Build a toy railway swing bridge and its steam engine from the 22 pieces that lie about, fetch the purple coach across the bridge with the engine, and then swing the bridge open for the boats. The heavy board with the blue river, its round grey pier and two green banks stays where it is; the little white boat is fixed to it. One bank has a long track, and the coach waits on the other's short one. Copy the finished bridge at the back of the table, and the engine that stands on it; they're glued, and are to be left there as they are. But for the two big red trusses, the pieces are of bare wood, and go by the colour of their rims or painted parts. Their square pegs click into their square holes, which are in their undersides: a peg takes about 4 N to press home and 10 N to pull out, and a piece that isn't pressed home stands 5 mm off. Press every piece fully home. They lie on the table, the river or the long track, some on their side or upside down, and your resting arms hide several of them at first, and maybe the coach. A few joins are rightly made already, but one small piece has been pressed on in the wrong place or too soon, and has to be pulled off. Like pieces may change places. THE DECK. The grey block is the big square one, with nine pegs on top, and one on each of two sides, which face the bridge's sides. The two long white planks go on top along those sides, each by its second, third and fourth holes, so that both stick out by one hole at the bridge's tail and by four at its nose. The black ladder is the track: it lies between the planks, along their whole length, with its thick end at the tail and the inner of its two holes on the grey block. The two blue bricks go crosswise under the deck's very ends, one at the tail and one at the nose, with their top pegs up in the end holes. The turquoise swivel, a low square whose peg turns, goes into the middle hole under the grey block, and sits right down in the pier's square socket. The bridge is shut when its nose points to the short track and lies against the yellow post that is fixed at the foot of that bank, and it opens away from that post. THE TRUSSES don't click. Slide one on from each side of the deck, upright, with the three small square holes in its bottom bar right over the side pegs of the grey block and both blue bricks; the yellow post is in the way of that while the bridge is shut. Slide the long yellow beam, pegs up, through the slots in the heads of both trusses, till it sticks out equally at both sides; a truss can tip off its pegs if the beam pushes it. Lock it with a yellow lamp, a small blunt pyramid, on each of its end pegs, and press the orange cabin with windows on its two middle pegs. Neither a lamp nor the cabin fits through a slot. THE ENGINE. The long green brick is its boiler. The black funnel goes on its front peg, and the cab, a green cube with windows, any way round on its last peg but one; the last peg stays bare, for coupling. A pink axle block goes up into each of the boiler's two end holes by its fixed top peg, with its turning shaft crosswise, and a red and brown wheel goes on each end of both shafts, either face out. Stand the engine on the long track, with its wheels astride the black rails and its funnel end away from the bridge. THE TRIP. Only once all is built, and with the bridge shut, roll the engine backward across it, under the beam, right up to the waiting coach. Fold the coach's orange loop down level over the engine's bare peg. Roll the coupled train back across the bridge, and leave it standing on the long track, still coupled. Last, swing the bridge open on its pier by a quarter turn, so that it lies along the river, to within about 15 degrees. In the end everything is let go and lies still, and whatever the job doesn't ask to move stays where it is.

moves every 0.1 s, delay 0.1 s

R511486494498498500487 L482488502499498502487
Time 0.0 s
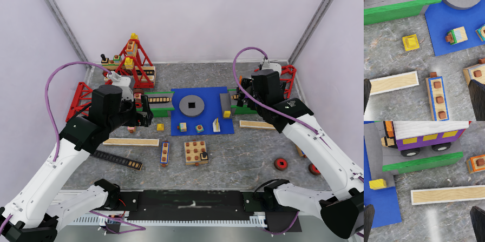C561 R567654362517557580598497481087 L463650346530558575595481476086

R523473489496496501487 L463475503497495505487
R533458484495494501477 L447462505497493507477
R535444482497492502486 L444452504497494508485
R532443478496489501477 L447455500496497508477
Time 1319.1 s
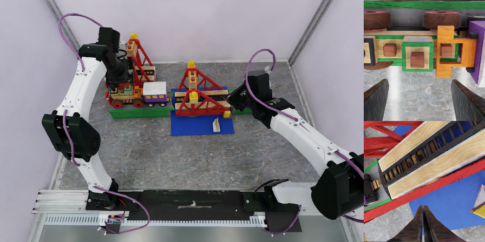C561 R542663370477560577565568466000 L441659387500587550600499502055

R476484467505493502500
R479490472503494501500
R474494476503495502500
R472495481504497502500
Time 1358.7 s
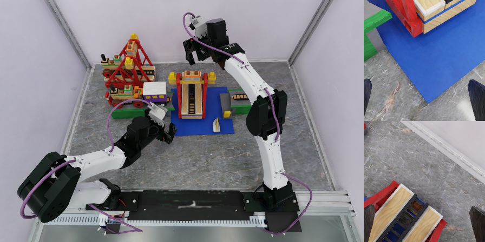C561 R511656427449545573580494560086 L485686355556534576581500441085

R485514509506496493500
R485514509506496493500
R484514508506496493500
R483512508506495494500
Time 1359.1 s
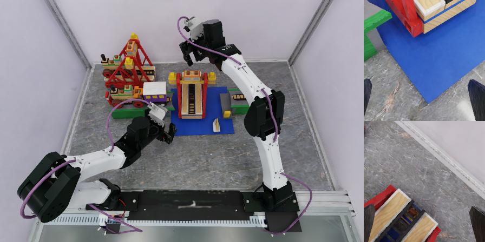C561 R509656427448544574577485563086 L485686355556534576581500441085

R483510508506495494500
R487511509505497496500
R490513508503498498500
R492515507
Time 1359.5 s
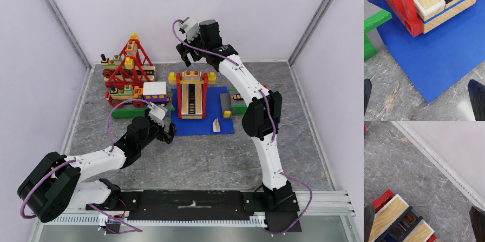C561 R506655427447542574573478565086 L485686355556534576581500441085

R493517507
R493518506
R493518505
R494518505
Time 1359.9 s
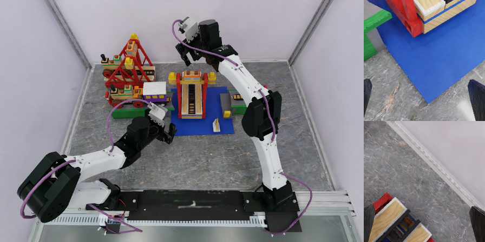C561 R505654428447541574573477565086 L485686355556534576581500441085

R495514503
R497505502
R499496501
R500491500
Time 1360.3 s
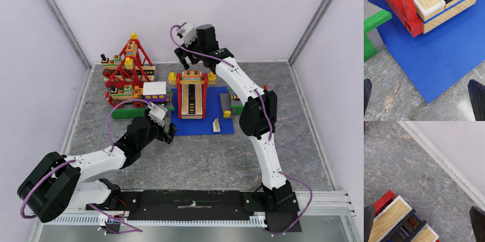C561 R504661429447544573572478566086 L485686355556534576581500441085

R501491500
R500492500
R501493500
R501493499
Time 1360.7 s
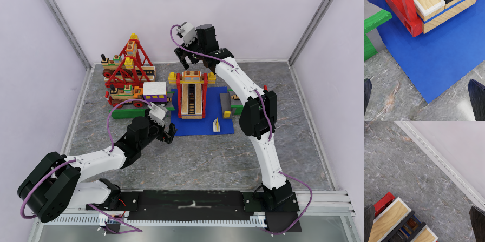C561 R504660429447543573572477565086 L485686355556534576581500441085

R501495499
R501496499
R501496499
R501497499
R501496499
R501496499
R501496499
R501497499
R501497499
R501497499
R512493501500502500500 L499491502498502503500
R524490503499504501500 L499483503495504506500
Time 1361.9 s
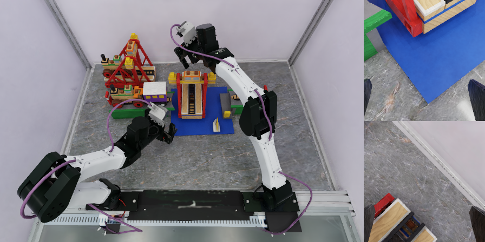C561 R504660429447542573572477565086 L485686355556535576581500441085

R535486504498506501500 L501469509495503504500
R542483503498507501500 L504457513496502500500
R547486501496508502500 L503459514495500497486
R545491498494507502500 L502466512493499496486
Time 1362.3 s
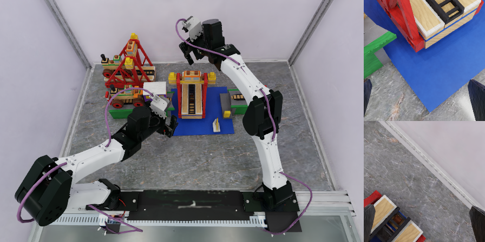C561 R511654431450540577575477562086 L487677359555537575580500440084

R541498494492507502500 L502469512492498494483
R539503491491507502500 L502469513492497493493
R538507488489507502500 L502469514492497492489
R538507486489507502500 L502469515492497491493
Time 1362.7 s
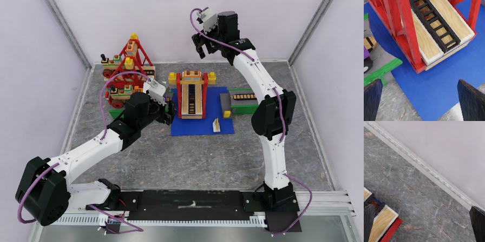C561 R524647431456541580581479555086 L488665364555536575582494443065

R539506484488507503500 L502468515492496490489
R539508480487508503500 L502467516493496489493
R537511476486508504500 L502467516493496489489
R534514473485508505500 L502466517493496489493
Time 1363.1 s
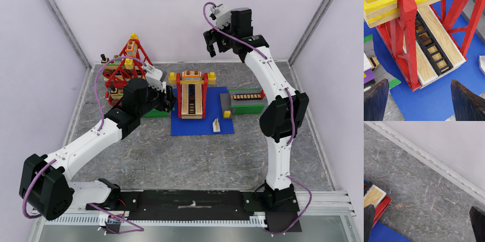C561 R536645427462545581585484550086 L489655370554534577584484448053

R531517469483509505500 L501466517493496489489
R529519468482509505500 L501466518493496488492
R525523464481509505500 L499466518493496488482
R523526462481509505500 L499467518493496488486
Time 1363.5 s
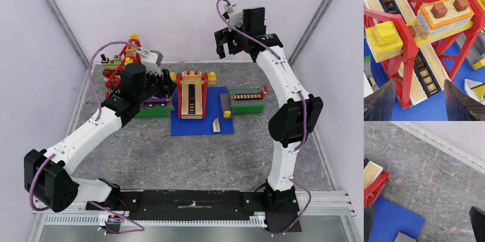C561 R545644420466551579590492543086 L490644377553531579584474453040

R520529459480509505500 L499467519493496488485
R517528458481510505500 L499467519493496488493
R514528458481509505500 L498467521493496488489
R512529457482509504500 L496468522492496487493
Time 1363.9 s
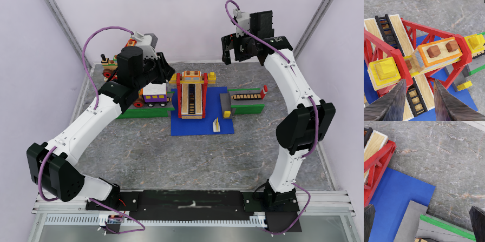C561 R550646409469560574593502537086 L491633384552528581583463459022

R510529457483509503500 L495470524492496487485
R509530456483508502500 L495473526491497487490
R508529456484508501500 L495477528491497488487
R508529457484508500500 L495481530490498488495
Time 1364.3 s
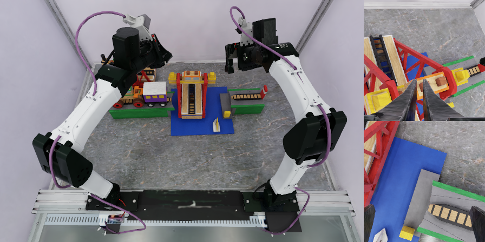C561 R553650397472567568595508530086 L490623393550525582581452466002

R508529456485508500500 L494491531489498490500
R507529456485507499500 L493498532488499492500
R505530455486506498500 L493511531488500494500
R505529455487505498500 L492521528488502496500
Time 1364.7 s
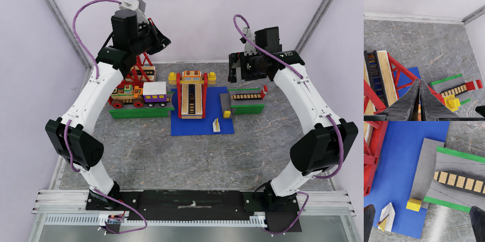C561 R555653385476573564597511523086 L489619405549527583577442473000

R506529455488504497500 L492530523488503499500
R508529455488504497500 L493533521489504500500
R509528456489504496500 L494533517491505501500
R509529456490504495500 L494533515492506502500
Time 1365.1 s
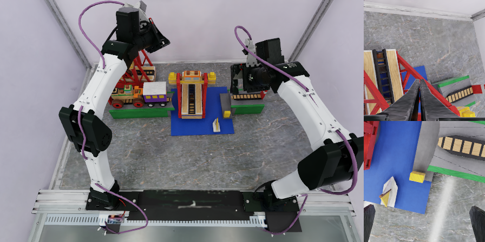C561 R557656373479577561597511520086 L487630415549536579577439480000

R510530456491503494500 L494533512493507503500
R511530457491503494500 L494532512494507504500
R513530458492502493500 L493534509495508505500
R515531459493502493500 L493534507495509505500
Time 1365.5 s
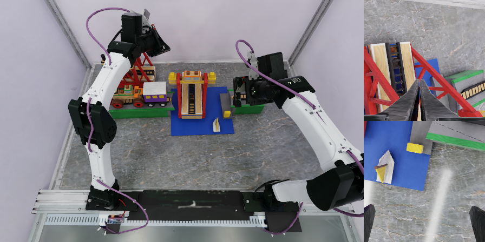C561 R559659361482578559598508518086 L486642420551544574578440482000

R516532459494501492500 L493535505495509505500
R517532460495501492500 L493534504495510505500
R512527473495501493500 L493534503496510505500
R508523485495500494500 L493534501496510505500
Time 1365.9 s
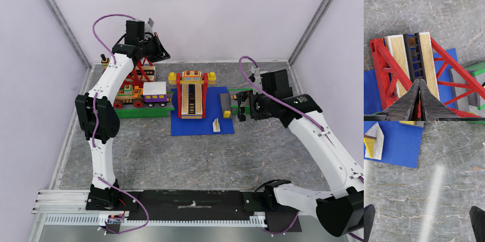C561 R563662349486579560598504517086 L486655422553551568580442482000

R504520494494500495500 L493535499496511505500
R503523496493500495500 L493536498495511505500
R503522496493500496500 L493538496495512505500
R503522496493499496500 L492539495495512505500
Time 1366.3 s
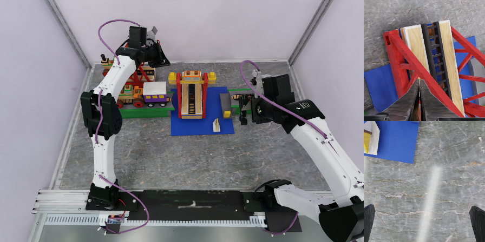C561 R564663347488578561599502517086 L485667423554557561581446478000

R502519497494499497500 L492537493495512504500
R502513499495499497500 L493536492495512504500
R501506500 L494525493496510502500
L499525494496508501500
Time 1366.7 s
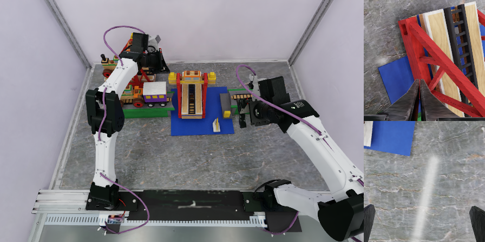C561 R564668346490582557599501517086 L484679422556563554582449474000

L502522495497507500500
R500498499 L505519497498506500500
R500498499 L504514497499506499500
R500498499 L507512498499505499500
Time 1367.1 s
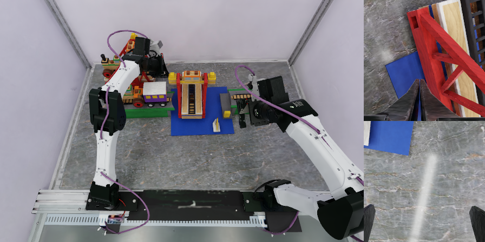C561 R564668347490582556598500517086 L484686421556566550582450473000

R500498499 L508509499500504498500
R500498499 L511507500501504498500
R500498500 L511507501501504498500
R500498500 L512507500500504498500
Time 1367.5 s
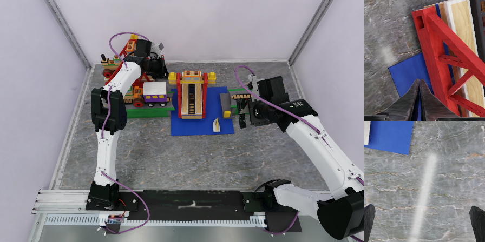C561 R564668346490582556598500517086 L484689422556566549582451472000

R499498500 L511508500500503498500
R499497501 L510506501500503498500
R499497501 L508501502501502498500
R500497501 L507498502501502498500
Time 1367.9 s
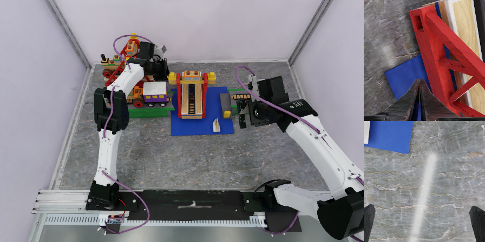C561 R564669346490583555598500517086 L487693421557567547582451472000

R500497501 L505496502502502498500
R500498501 L504495502502502498500
L503494502502502498500
L503495501
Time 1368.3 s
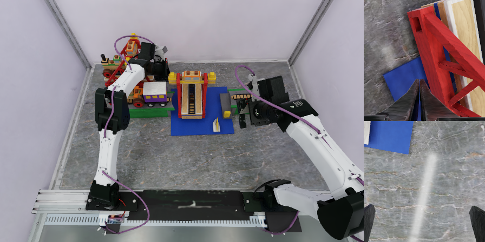C561 R564668346490583556598500517086 L487693422557567547582451471000

L503495501
L503495501
L503496501
L502499500
hold
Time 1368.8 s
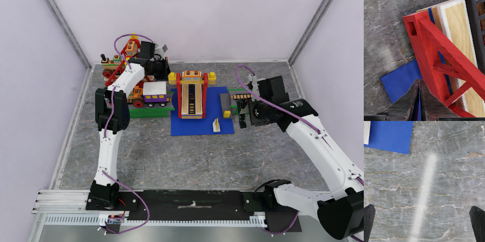C561 R564668346490583556598500517086 L488692422558565548581450470000

L500502499
hold
hold
hold
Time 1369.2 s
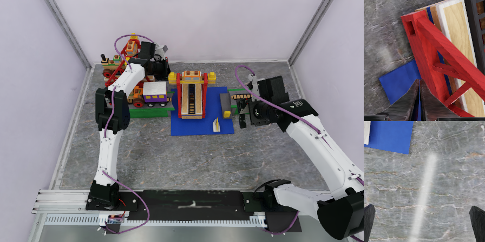C561 R564668346490582556598500517086 L488692422559565547581449469000

hold
L501504501
L503509503
L505513504
L507516505
L508516505
L509514506
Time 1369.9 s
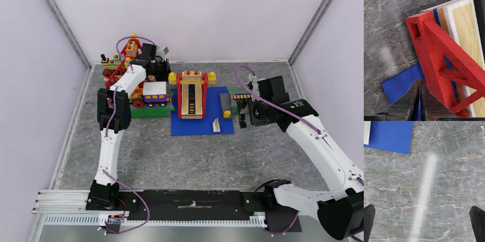C561 R564668346490582556598500517086 L489696423559566546581449469000

L507507506
L506505506
L506504506
L505503505
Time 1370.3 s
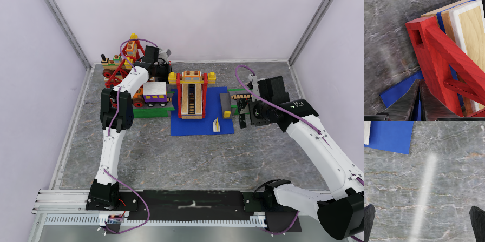C561 R564668346490582556598500517086 L491700424560566546580449468000

L507503504
L508502502
L506501502
L507500502
